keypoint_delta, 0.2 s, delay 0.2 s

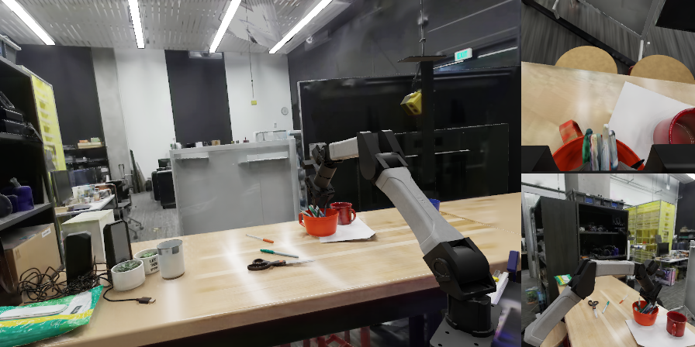R 211 257 1023, -22 76 62, 95 1 32, 31. Camera 359, -1 11 99, 100 8 0

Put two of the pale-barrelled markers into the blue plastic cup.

R500506498496500499505499502
